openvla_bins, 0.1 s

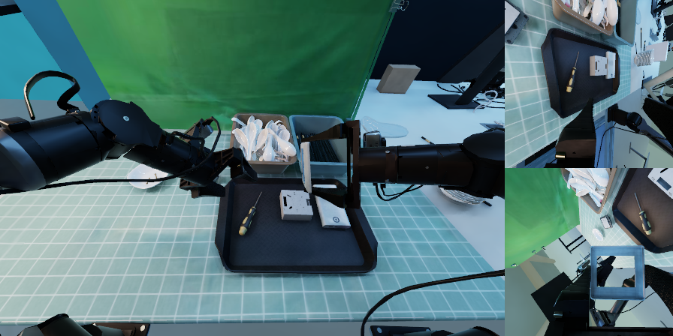R 111 -6 350, -83 -1 56, 7 99 12, 87. L -36 30 384, 62 36 69, 78 -40 -49, 82. Camera 521, 2 -68 -73

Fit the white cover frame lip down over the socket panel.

123 126 126 117 123 135 205 127 123 121 128 138 118 225
